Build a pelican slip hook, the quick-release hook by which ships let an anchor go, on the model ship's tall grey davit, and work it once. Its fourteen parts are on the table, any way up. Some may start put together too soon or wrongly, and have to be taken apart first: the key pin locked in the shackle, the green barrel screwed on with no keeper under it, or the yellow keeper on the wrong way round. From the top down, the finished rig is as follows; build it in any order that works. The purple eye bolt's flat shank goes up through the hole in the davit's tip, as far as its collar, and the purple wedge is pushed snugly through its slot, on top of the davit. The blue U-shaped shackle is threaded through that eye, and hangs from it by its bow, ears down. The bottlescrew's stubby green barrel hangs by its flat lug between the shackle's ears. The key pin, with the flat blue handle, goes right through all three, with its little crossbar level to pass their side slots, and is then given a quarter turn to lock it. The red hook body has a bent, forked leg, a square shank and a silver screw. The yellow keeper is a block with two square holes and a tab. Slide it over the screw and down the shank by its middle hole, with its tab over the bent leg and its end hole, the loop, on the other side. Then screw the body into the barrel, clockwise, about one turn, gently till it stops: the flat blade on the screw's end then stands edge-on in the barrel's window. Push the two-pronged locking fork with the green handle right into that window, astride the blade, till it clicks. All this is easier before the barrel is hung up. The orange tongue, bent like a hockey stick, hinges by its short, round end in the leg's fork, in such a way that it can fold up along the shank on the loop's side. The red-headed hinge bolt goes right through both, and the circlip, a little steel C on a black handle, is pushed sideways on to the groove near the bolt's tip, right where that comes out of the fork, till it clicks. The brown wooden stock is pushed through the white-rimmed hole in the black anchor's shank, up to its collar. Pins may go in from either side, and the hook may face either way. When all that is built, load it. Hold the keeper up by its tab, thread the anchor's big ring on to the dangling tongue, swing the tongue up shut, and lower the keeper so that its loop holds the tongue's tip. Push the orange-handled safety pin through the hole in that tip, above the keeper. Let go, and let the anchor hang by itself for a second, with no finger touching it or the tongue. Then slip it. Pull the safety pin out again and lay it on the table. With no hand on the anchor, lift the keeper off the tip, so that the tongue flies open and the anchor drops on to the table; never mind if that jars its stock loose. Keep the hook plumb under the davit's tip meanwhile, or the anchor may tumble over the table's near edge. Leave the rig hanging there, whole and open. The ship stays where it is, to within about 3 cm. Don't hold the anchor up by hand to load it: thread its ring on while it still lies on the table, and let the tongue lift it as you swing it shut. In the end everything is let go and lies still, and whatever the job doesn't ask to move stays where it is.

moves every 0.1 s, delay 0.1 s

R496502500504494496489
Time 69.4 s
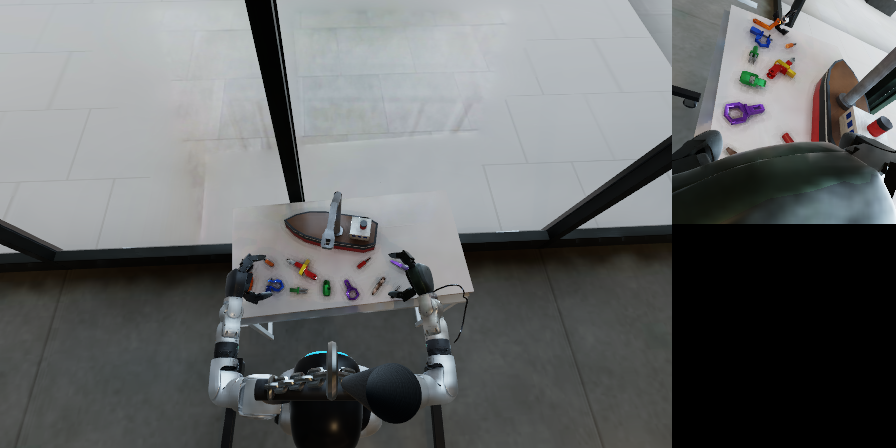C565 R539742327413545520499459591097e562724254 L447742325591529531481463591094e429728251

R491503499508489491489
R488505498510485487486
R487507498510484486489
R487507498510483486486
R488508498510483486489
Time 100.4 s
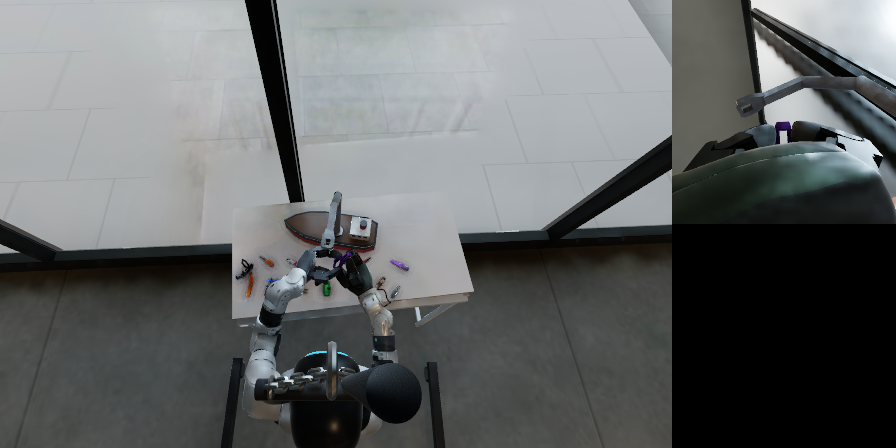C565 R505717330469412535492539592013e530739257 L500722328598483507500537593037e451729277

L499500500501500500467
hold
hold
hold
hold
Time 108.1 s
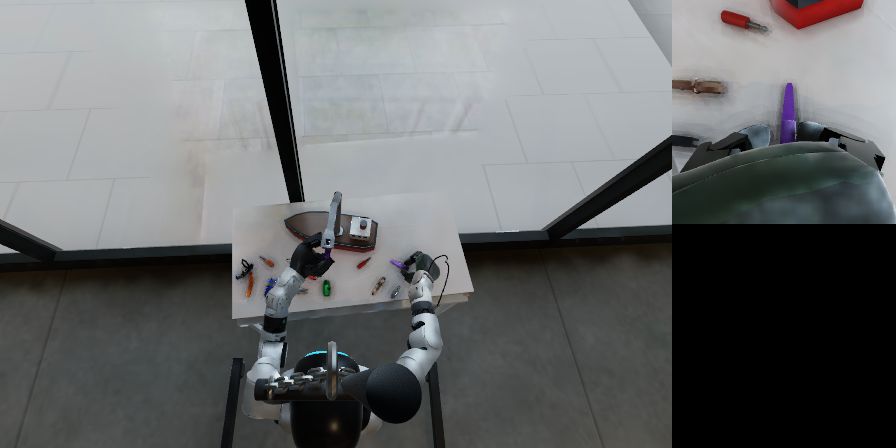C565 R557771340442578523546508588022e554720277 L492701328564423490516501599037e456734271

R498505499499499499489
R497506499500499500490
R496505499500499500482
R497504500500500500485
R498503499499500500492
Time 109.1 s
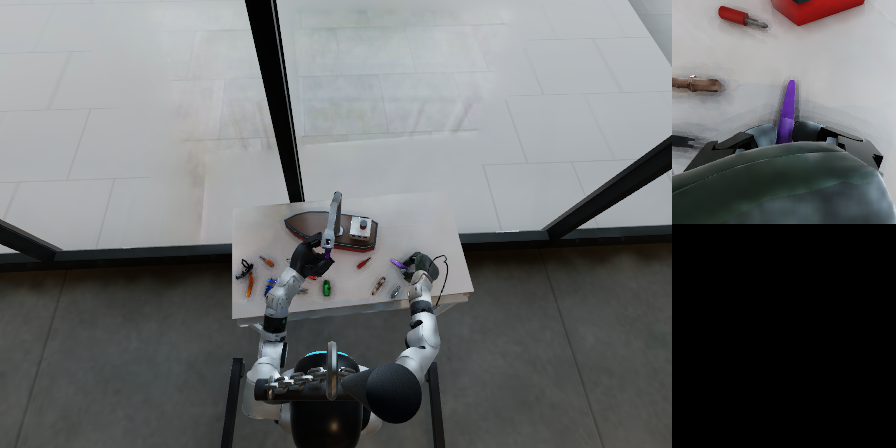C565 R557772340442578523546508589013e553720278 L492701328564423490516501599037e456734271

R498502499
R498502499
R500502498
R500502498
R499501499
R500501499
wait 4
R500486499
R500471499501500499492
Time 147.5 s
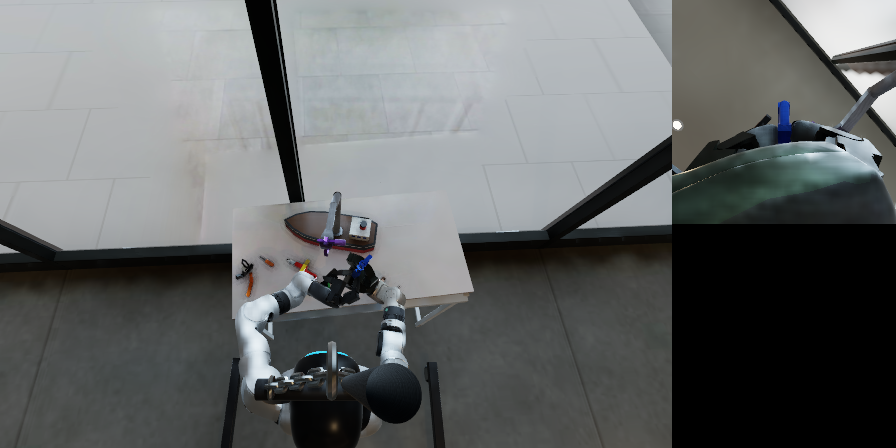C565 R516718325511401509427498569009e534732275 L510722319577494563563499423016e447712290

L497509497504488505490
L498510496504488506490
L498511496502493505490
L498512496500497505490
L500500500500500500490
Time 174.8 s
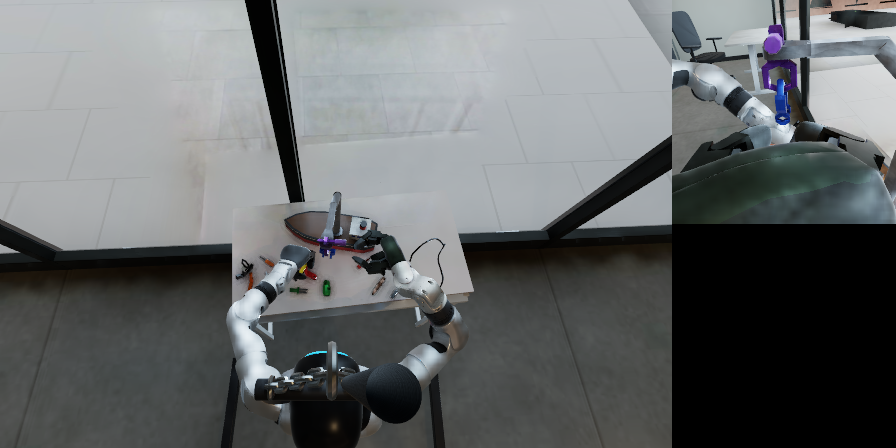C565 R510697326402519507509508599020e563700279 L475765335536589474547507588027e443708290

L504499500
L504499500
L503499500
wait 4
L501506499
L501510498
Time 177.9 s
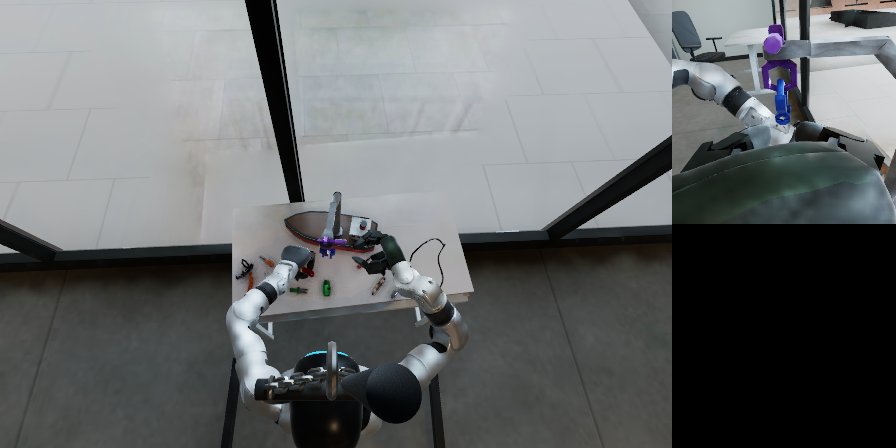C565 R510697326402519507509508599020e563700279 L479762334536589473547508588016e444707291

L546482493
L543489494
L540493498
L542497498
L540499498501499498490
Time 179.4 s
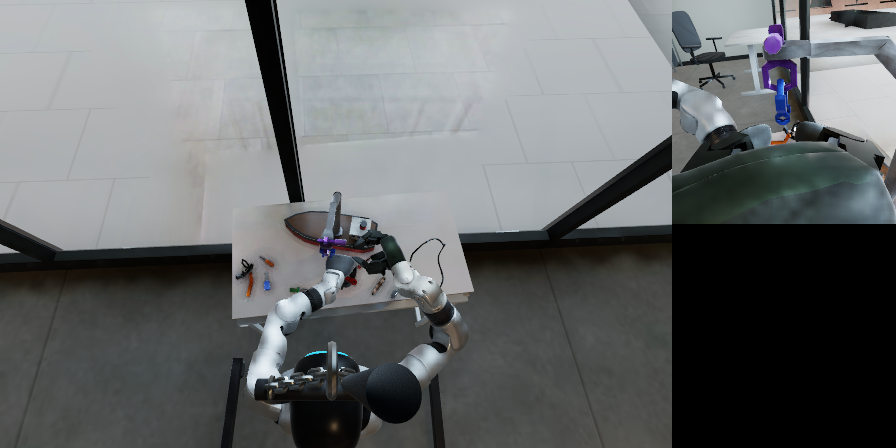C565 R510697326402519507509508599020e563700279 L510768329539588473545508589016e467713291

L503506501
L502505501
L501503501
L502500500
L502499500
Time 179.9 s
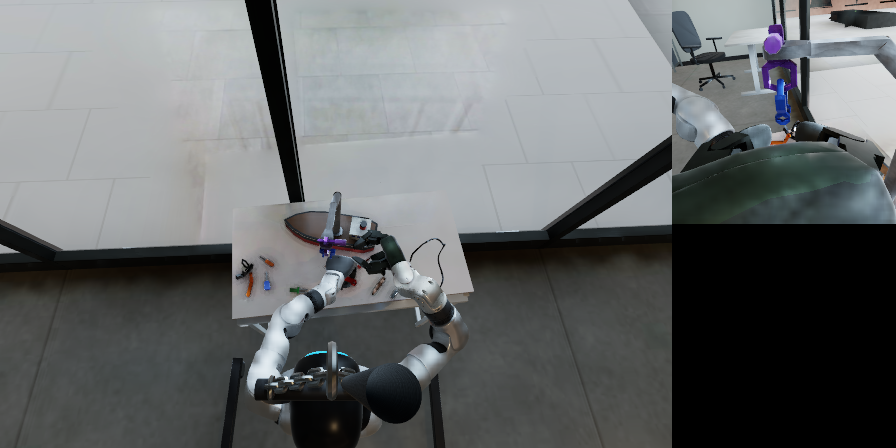C565 R510697326402519507509508599020e563700279 L510770329539588474545507589016e469715289

L503499499
L503499499
L502499499
hold
L501500500501500500514
L501500501501500500509
L500500500500500500505
hold
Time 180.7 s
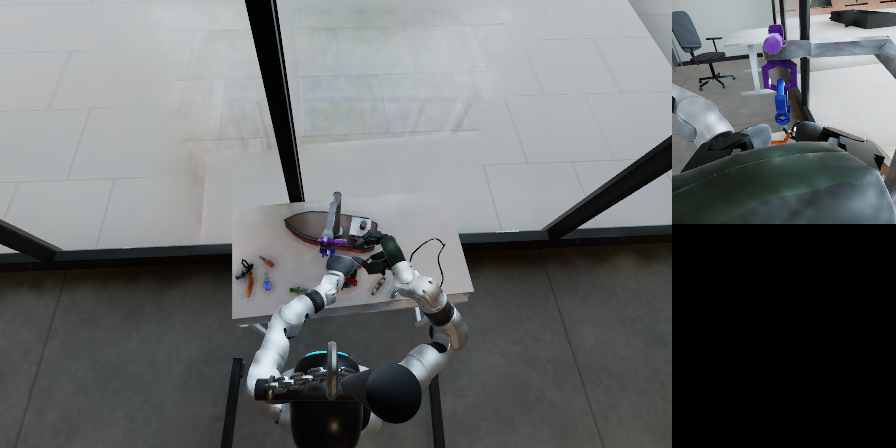C565 R510697326402519507509508599020e563700279 L510770329539588474545506589017e469715289

hold
hold
L500498500500500500514
L500496500500500500514
L501496500500500500512
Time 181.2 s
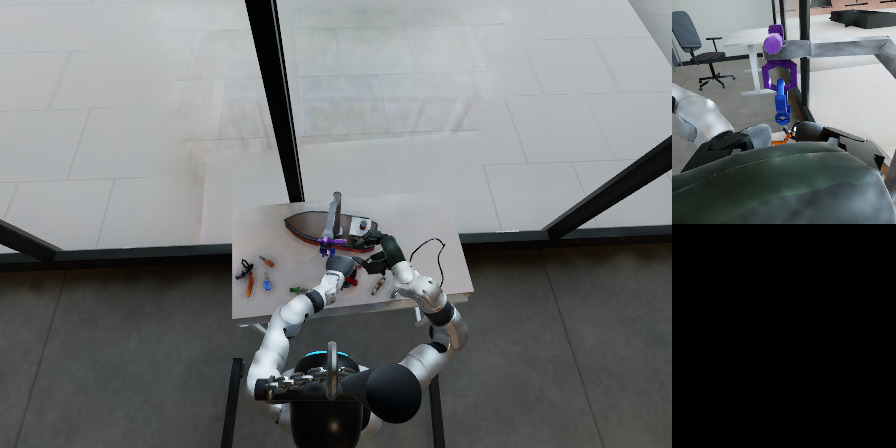C565 R510697326402519507509508599020e563700279 L510770329539589474545506589021e469715289

L501497501500500500509
L501498501500500499507
L501498501500500499506
L502498500500500499505
L501498501500500500505
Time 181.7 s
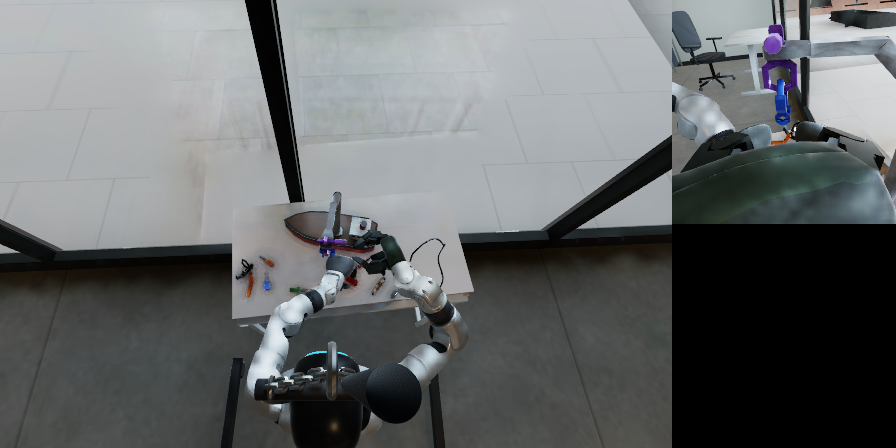C565 R510697326402519507509508599020e563700279 L510770329538589474546506589025e468715290

L501498501500500500505
L501499501500500500505
L501500500500500500505
hold
hold
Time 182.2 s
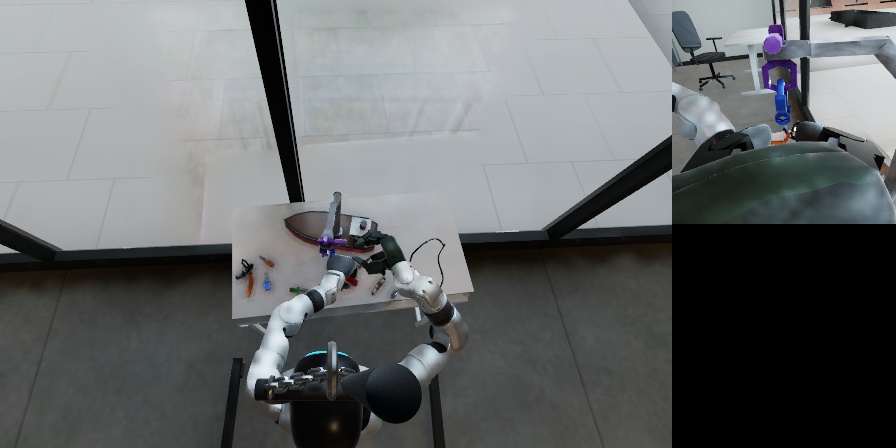C565 R510697326402519507509508599020e563700279 L510769329539589474546506589026e468713290

hold
L497486502
L495472504
L485473502501503502500
L473484500502504505500
L465492500503504508500
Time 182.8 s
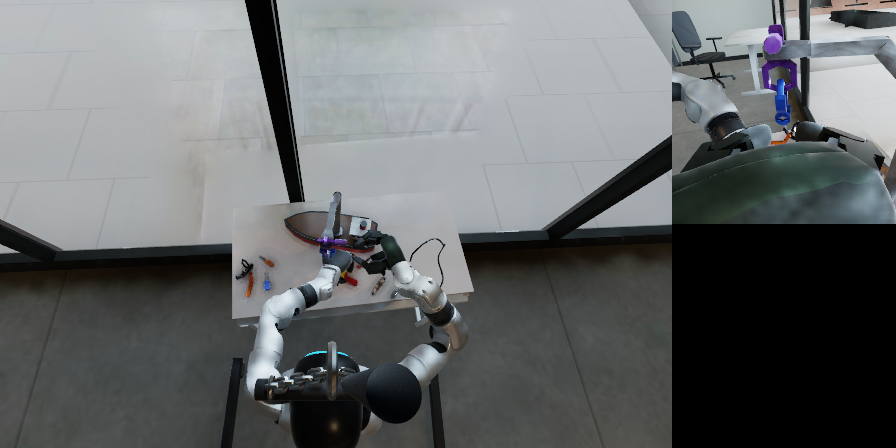C565 R510697326402519507509508599020e563700279 L503761332536590476545506589026e461709293

L465496500505506509500
L464498502506506509500
L461500503506506509500
L463498503506507509500
L460498504507507509500
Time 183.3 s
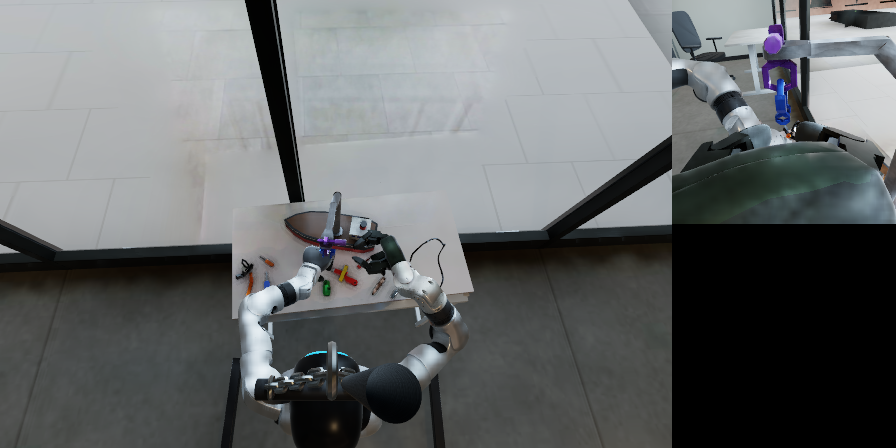C565 R510697326402519507509508599020e563700279 L486761333521596480551507586026e448704293

L460497504507507509500
L463496502507507509500
L461494503507507509500
L463493503507507509500
L463491503506507508500
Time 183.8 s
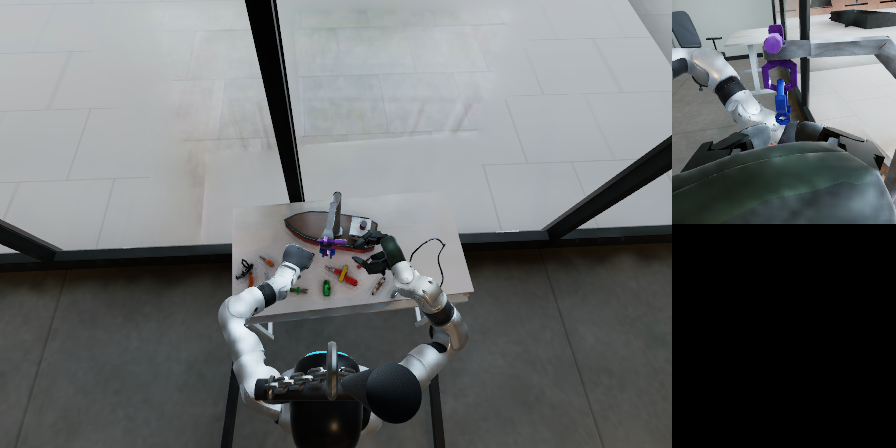C565 R510697326402519507509508599020e563700279 L467759334506599487557507582026e439699290

L461489504506506509500
L463489503506507508500
L461488504506506509500e482493487
L462487503506506509500e483493487
L462485504506506508500
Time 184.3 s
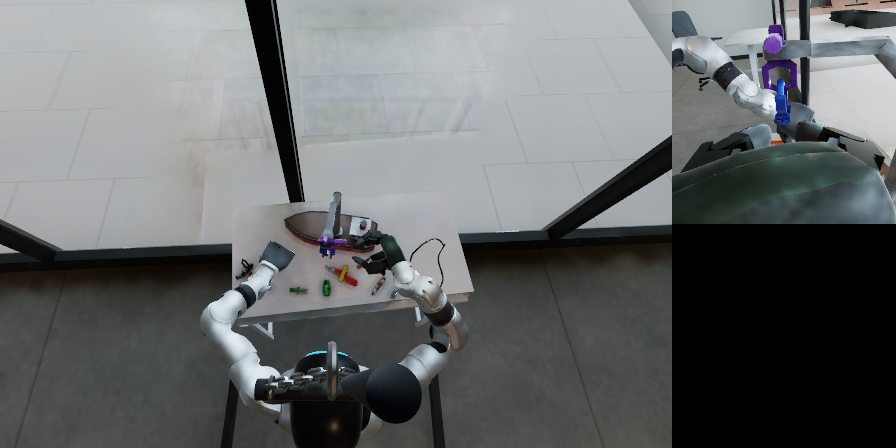C565 R510697326402519507509508599020e563700279 L451754336493600495564508577026e431695286

L460485504506505509500
L464487503506506508500
L467488503505504507500
L472490502504503506500
L477496502504502505500
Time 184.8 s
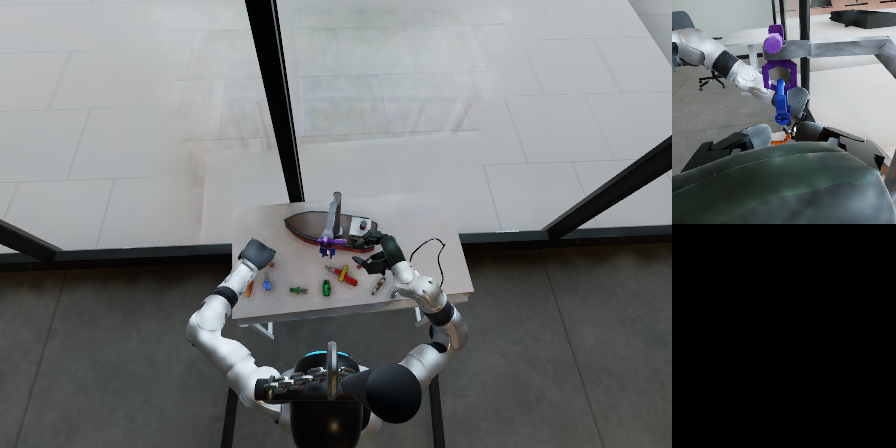C565 R510697326402519507509508599020e563700279 L436749337482598503568510572026e427692282

L480500502503502504500
L483502502503501503500
L484504501
L487504500501500502500
L488503500
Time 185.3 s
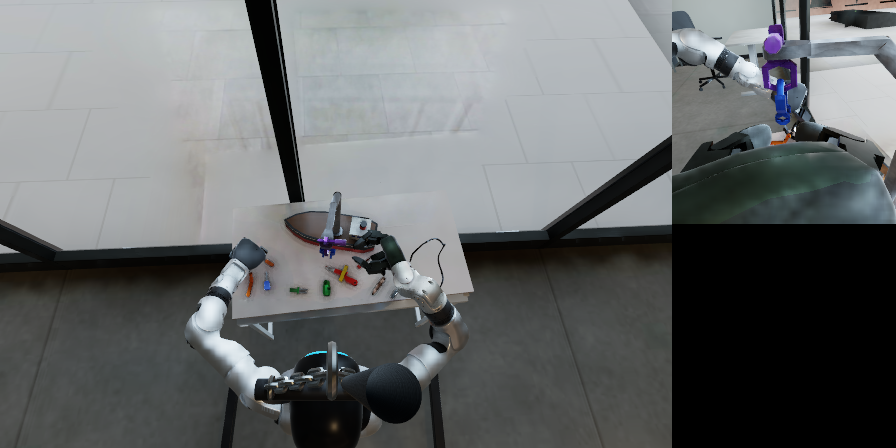C565 R510697326402519507509508599020e563700279 L430749338478597507570510571026e426692281

L488503499502500502500
L488504499
L490503500
L491502500
L494501499
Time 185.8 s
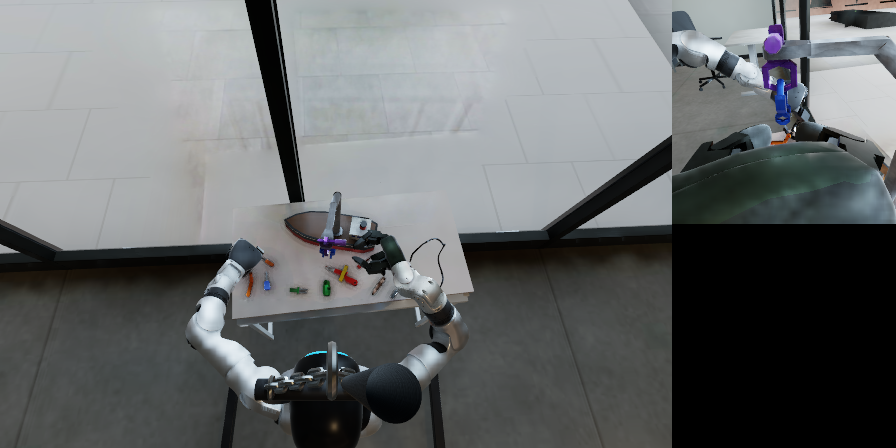C565 R510697326402519507509508599020e563700279 L428750338477597509570510570026e426693281

L495501499
L496501499
L496501499
L497501499
L497500500
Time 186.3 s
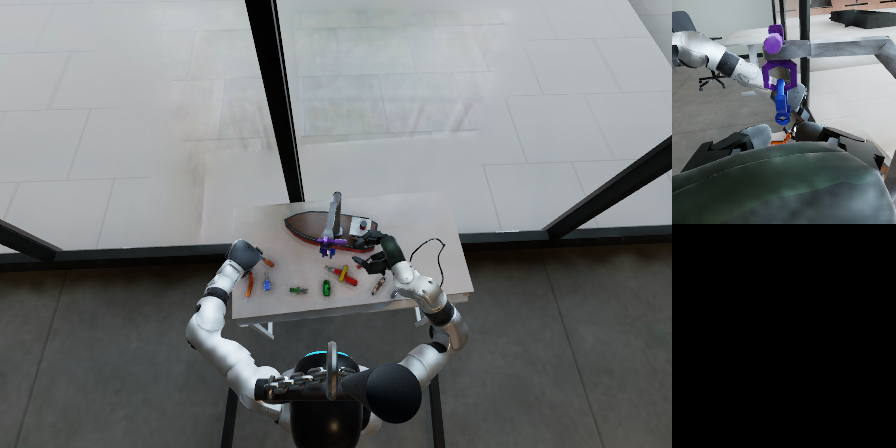C565 R510697326402519507509508599020e563700279 L427751338477597509570510570026e426693281

L498500500
hold
hold
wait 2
L500508500
L498516500
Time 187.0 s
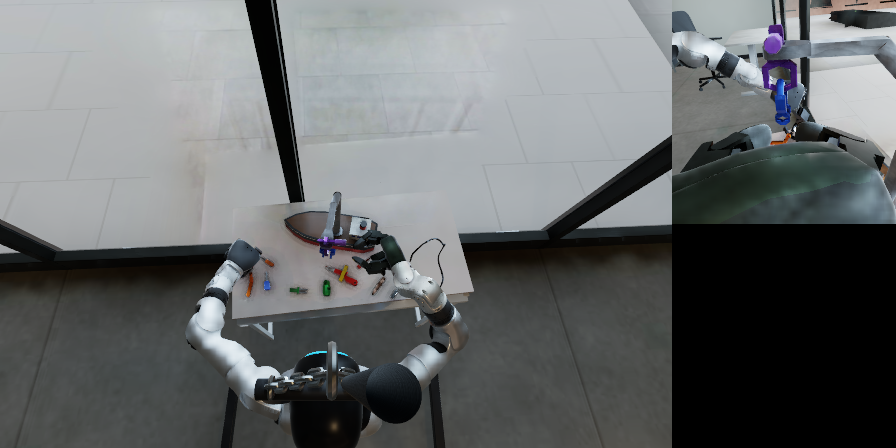C565 R510697326402519507509508599020e563700279 L427751338477597509570510571026e426694281

L495520500
L495517501
L498513502
L498510502
L497509501501500501500
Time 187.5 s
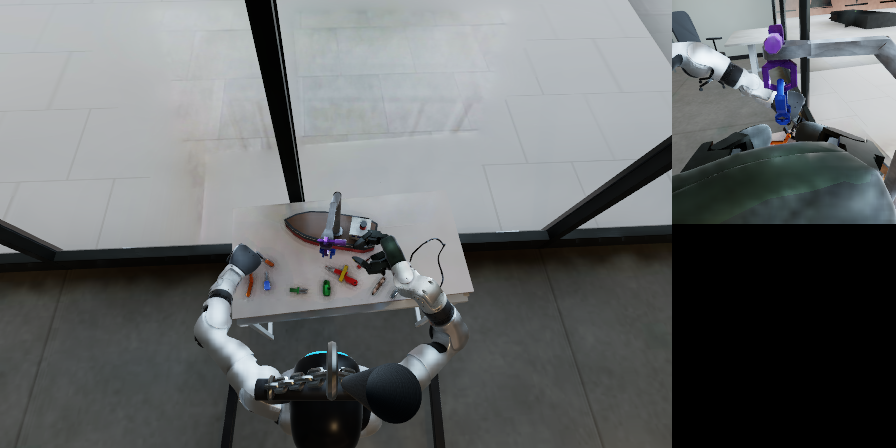C565 R510697326402519507509508599020e563700279 L426759337476597509570511570026e429700283

L498508500
L498508500
L497508501
L497505501
L498504501
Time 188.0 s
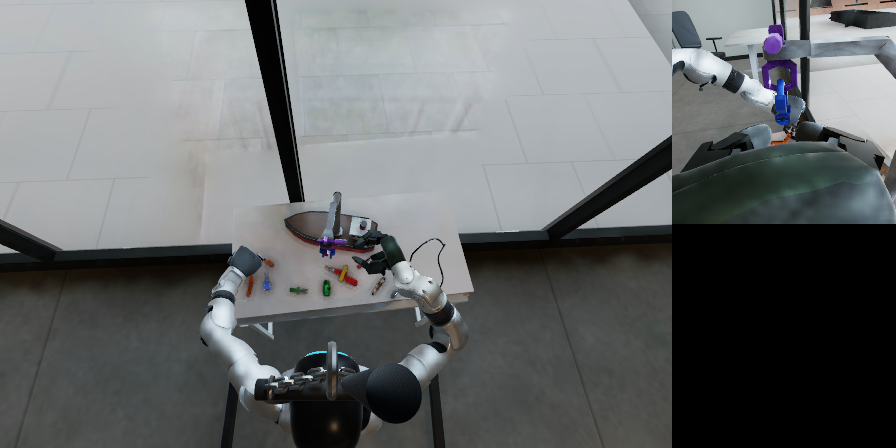C565 R510697326402519507509508599020e563700279 L425763337476596510571511570026e430703283

L498504500
L499504500499499500496
hold
L500501500500500500489
L499500500500500500490
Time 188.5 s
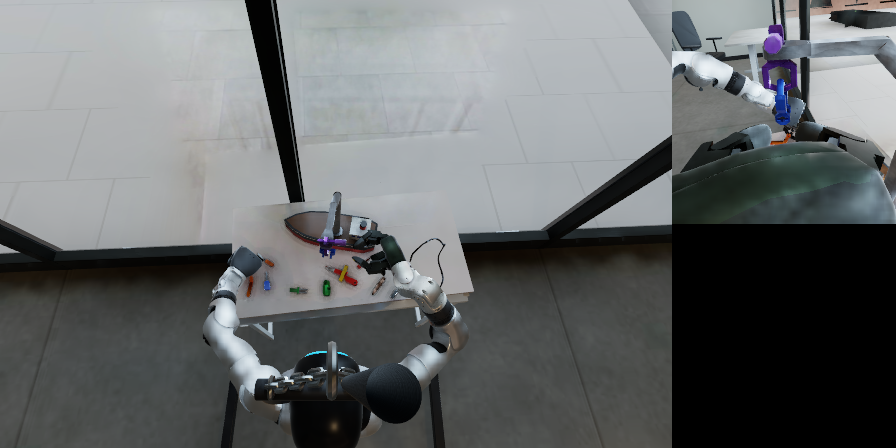C565 R510697326402519507509508599020e563700279 L425764337476597510570511570025e431705284

L500500500500500500478
L500500500499500500481
L500501499499500500486
L500501499499500500486
L500500500500500500486
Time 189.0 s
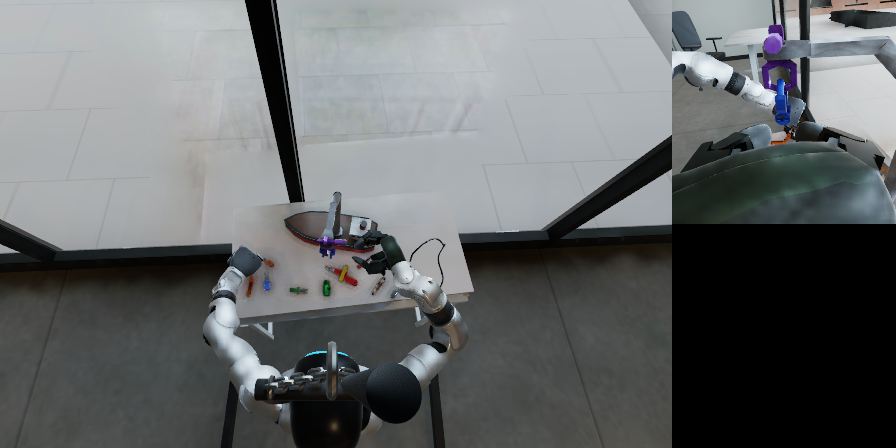C565 R510697326402519507509508599020e563700279 L425764338476597510570510570018e431703283

hold
L500485499
L500470499500499499490
L505475499
L502480499502497492490
L496479499503492486490
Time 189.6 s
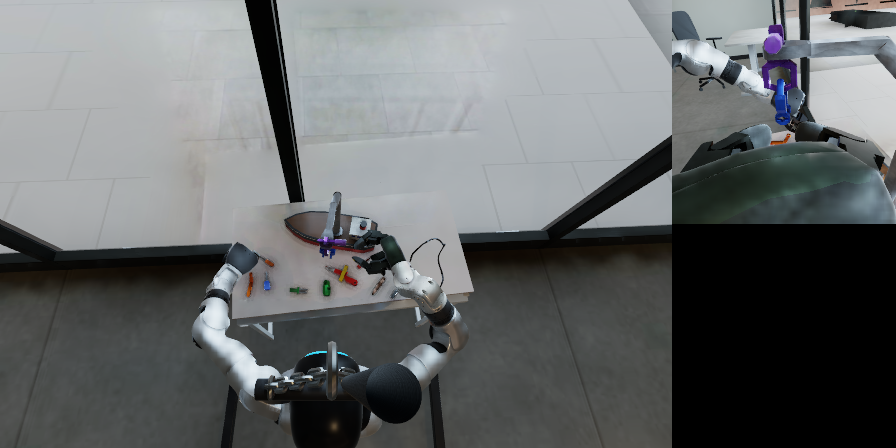C565 R510697326402519507509508599020e563699279 L424756337477597508569510572018e427697281

R501500500 L492474500505487481490
L496475502505487479490
L497478502504487479490
L497481501503487480490
R501501500 L496482501502486480490
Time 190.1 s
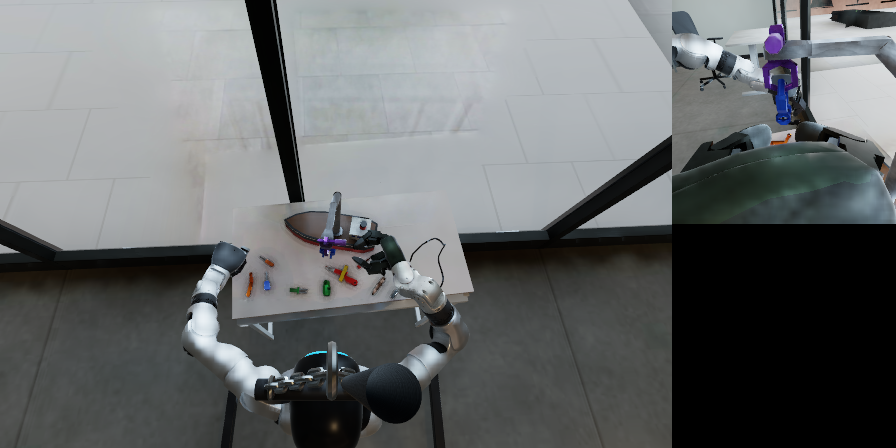C565 R510697326402519507509508599020e563699279 L421748336503600509554490584018e423694278

L497482501501485480490
L499483501500485480490
L501484501499486480490
L504486500498487479490
L505487500497487479490
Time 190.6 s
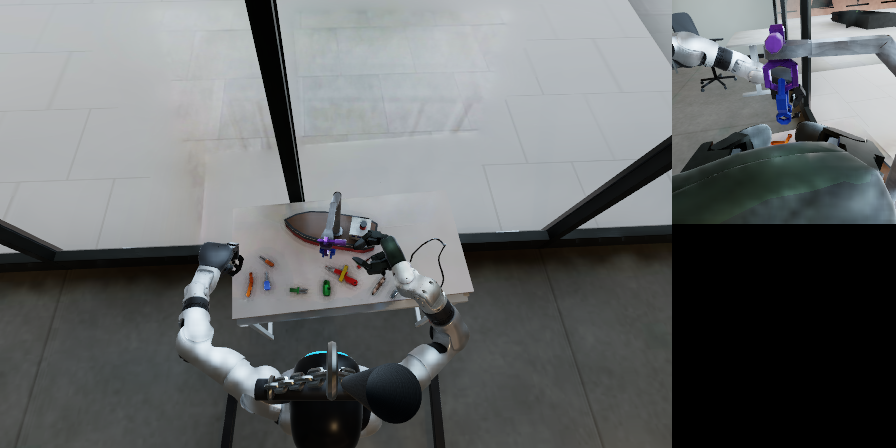C565 R510698326402519507508508599020e563700279 L420743335525596510533482593018e421693275

L507487500496487479490
L509487500496487480490
R500501500 L510488500495487480490
L511489500494488480490
L514489501494489479490
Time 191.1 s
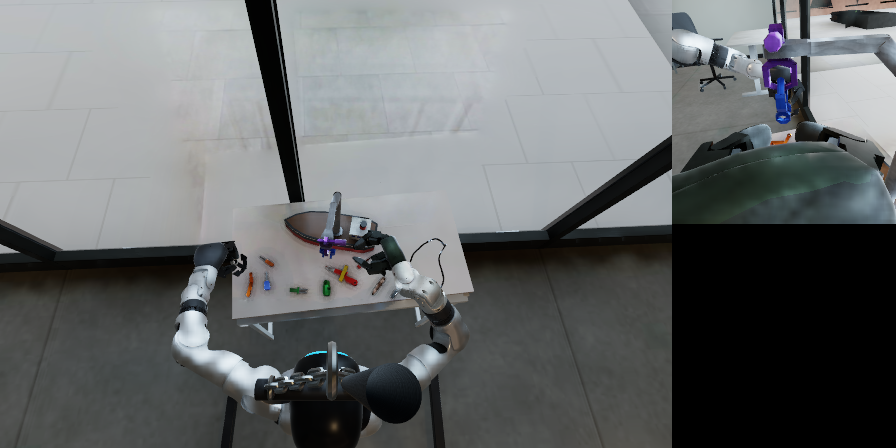C565 R510698326402519507509508599020e564700279 L423739334550586508509485599018e420691273

L514488501494489479490
L516488501493490479490
R500500500 L518489501493490480490
R505510501503496494500 L520489501493491480490
R509519502505491489500 L521489501492491479490
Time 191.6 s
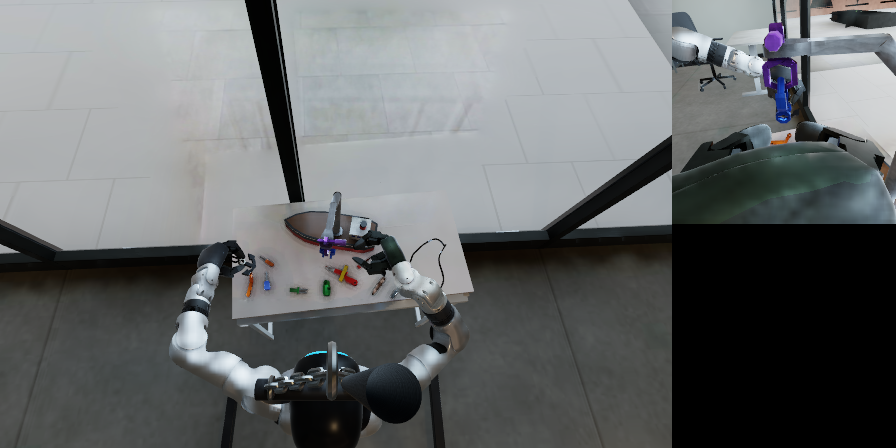C565 R510698326402519506508508599020e564700278 L429737333571570507491499600018e420690272

R513526504507488485500 L523490501492492479490
R513527504508486484500 L525490501492492479490
R512528504508486484500 L527491501491494479490
R512529504508486484500 L529491501491495478490
R513529504508486484500 L530491501492495478490e501506502
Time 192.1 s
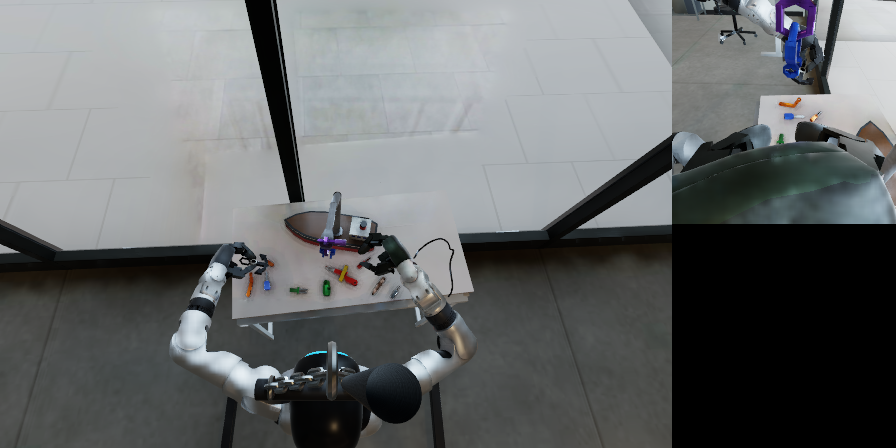C565 R515709327408539491490498599020e567699274 L438735332588548508481519596018e420690273

R513529504508486484500 L532491501492495478490e501507501
R514529504508486484500 L535490501492496478490
R514529504507486484500 L535490502492496478490
R514530503507487484500 L535492501492497478490
R513530503507487485500 L535494500492497478490
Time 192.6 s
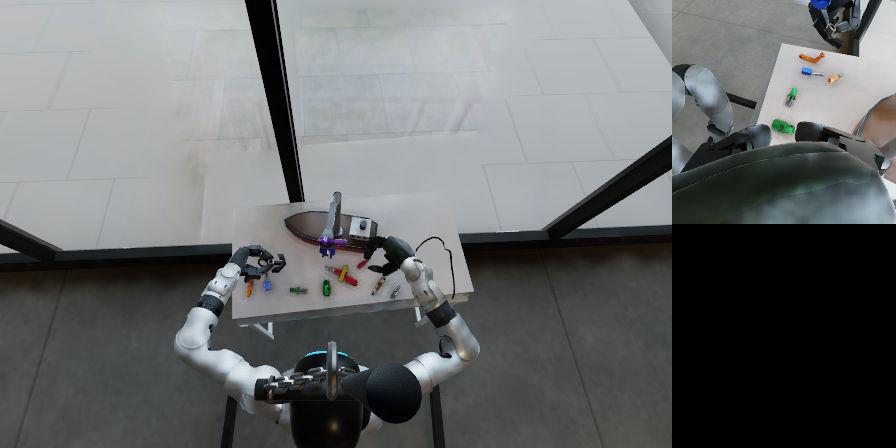C565 R522722329425562479466492594020e567701272 L453734332598517511483541589018e421694275

R512531502507486485500 L537494500493497478490
R512531503507485485500 L539494500493498477490
R513532503507486485500 L540493500493498477490
R513532502507486485500 L541493500493499477490
R513531502508486485500 L542493500494499476490e510527505
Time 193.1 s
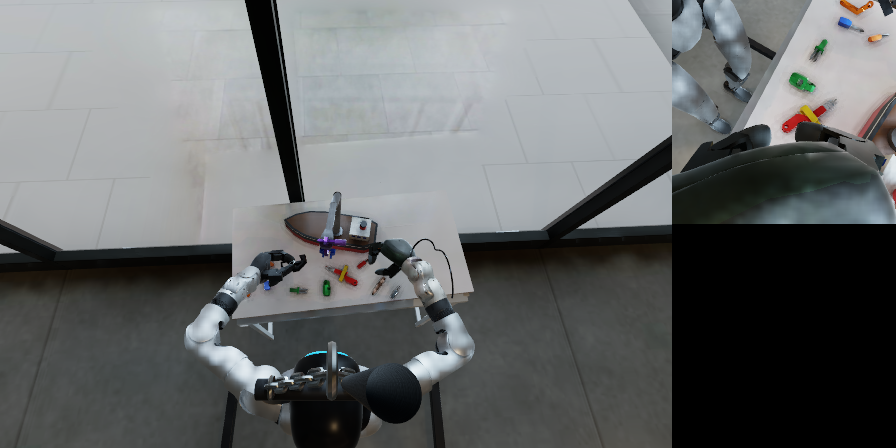C565 R527736330446579472446492584020e566704274 L470734331598488514495557582018e425700278

R512531503508486485500 L542493500495499476490e513532504
R511532503508485485500 L543489502497499476490
R511532503507486485500 L541488504497499477490
R508522501505490490500 L527490503499499484490
R507521501504491491500 L525493502499499485490e516523500
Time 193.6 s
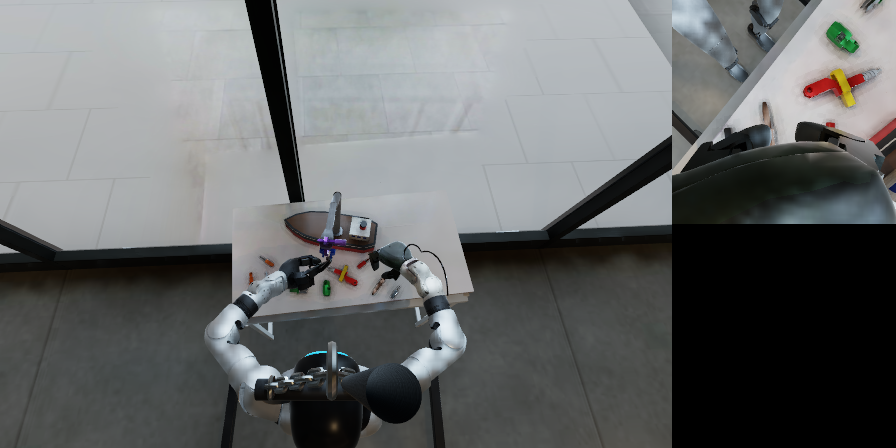C565 R533749330471592473429498570020e563707277 L488735330590459518515564575018e432712280

R507522502505491491500 L525493502499500485490e519526499
R506523502505491491500 L528493501500501485490
R505522501503494493500 L513491504502500491490
R503518501502496496500 L505492502502500495490
R502515501502497497500 L500493501502500498490
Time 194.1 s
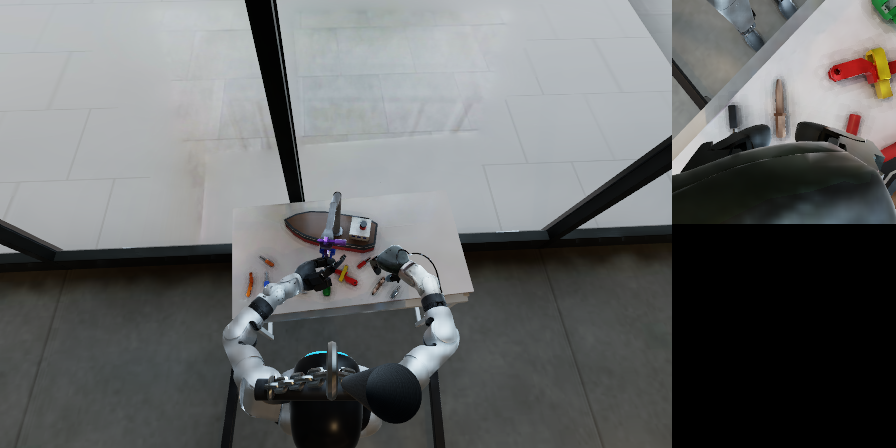C565 R535759331484596475422503562020e560709279 L495735331582447520523564574018e438719280

R501512500502498498500 L502492500e503508495
R500510501 L502492499e504509495
R499508501501498499500 L501493500
R500509500 L500493501
R499507501501498499500 L502496499
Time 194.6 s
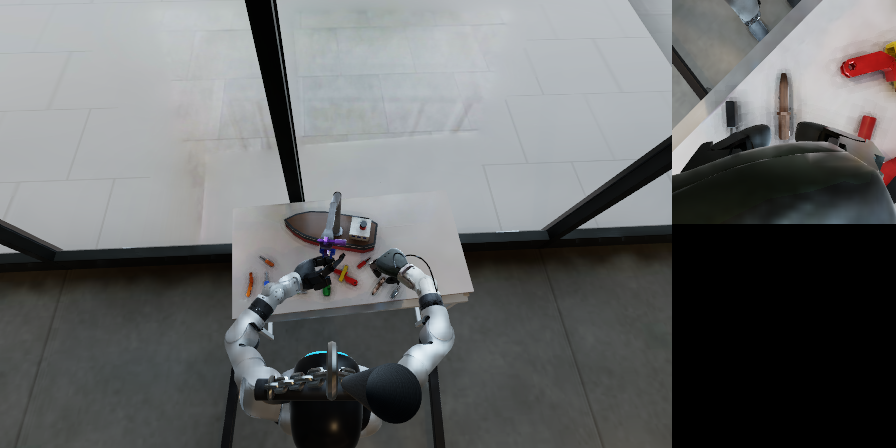C565 R536763330488596476420505560020e558711280 L495734331582446520523563574018e439721279

R499507501 L502497499
R499504501
R498502501
R498499502
R498499502
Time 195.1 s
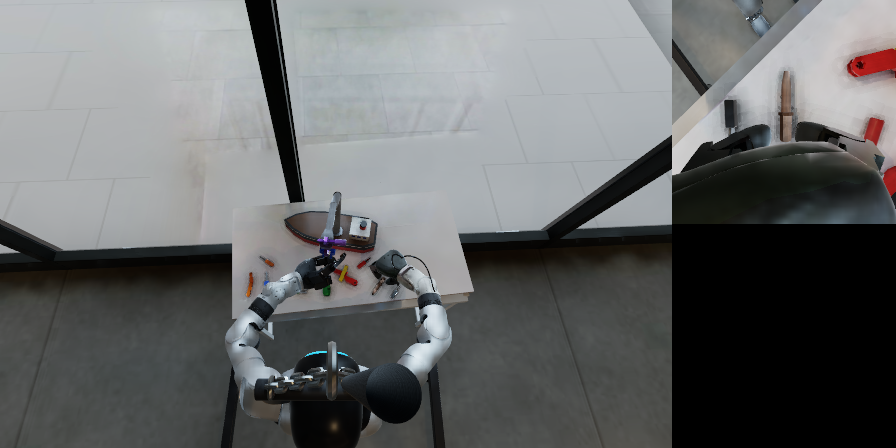C565 R537766330489597476420505559020e557712281 L496733331582446519524562575018e439721279

R497499502
R497499501
R498499501
R498499501
hold
